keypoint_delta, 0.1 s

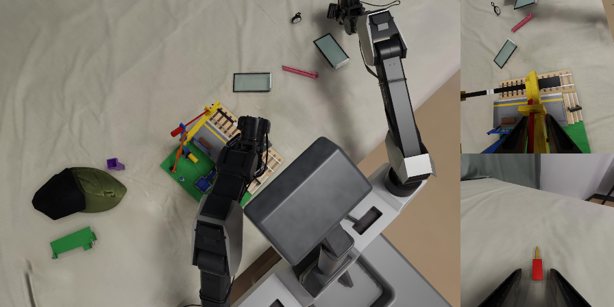R 401 1034 753, 10 70 71, 99 0 -14, 36. L 43 889 189, 0 96 29, 63 23 -74, 21. Camera 1060, 0 98 21, 100 0 0

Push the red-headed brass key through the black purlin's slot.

R501507503496504497505503496 L500500500497499503503501497
